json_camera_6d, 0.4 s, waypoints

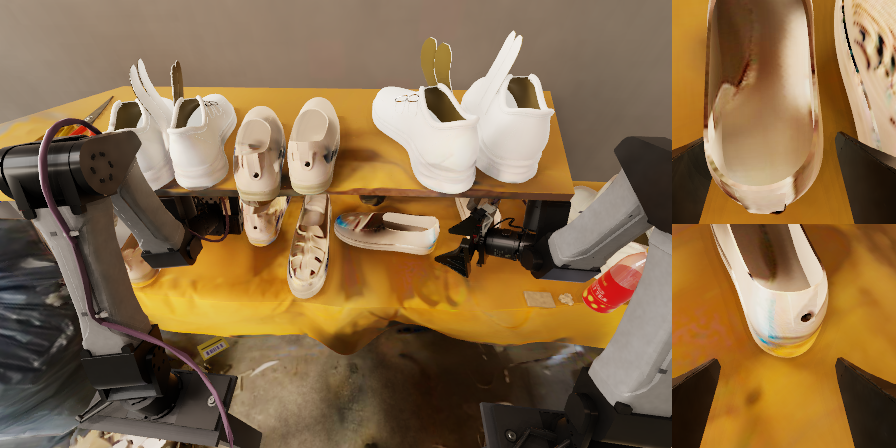R 251 44 691, -78 -17 60, 53 -68 50, 87. L -289 -22 805, 12 -44 89, 99 5 -11, 86. Camera 609, -4 -65 -76
{"right": {"position": [0.251, 0.044, 0.691], "rotation": [-0.327, -0.710, -0.623, 0.533, -0.683, 0.499], "gripper": 0.087}, "left": {"position": [-0.289, -0.022, 0.805], "rotation": [-0.005, -0.897, -0.441, 0.993, 0.047, -0.108], "gripper": 0.086}}

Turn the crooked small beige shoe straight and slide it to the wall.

{"right": {"position": [0.212, 0.039, 0.724], "rotation": [-0.303, -0.772, -0.559, 0.575, -0.616, 0.538], "gripper": 0.087}, "left": {"position": [-0.299, 0.016, 0.772], "rotation": [-0.004, -0.896, -0.445, 0.994, 0.047, -0.103], "gripper": 0.087}}
